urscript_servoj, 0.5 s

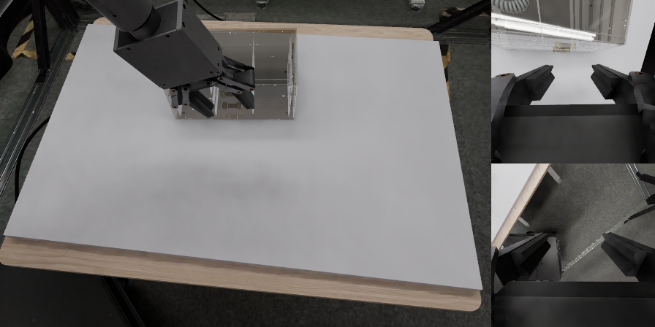R joints 122 -57 -77 -106 45 140 25, 366 -468 338, -1 0 -100, 1 -100 0, 74. L joints 20 93 23 -44 -69 41 -136, 585 58 113, 36 -11 -93, 71 -62 35, 58. Camera 418 -231 566, 24 37 -90, 78 -62 -5
servoj([2.1350, -0.9972, -1.3424, -1.8424, 0.7915, 2.4408, 0.4287]) # right
rq_move(0) # right
servoj([0.3446, 1.6275, 0.4051, -0.7745, -1.2078, 0.7235, -2.3655]) # left
rq_move(54) # left

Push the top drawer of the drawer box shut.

servoj([0.3268, 1.6199, 0.4014, -0.8191, -1.1881, 0.7449, -2.4003]) # left
rq_move(51) # left
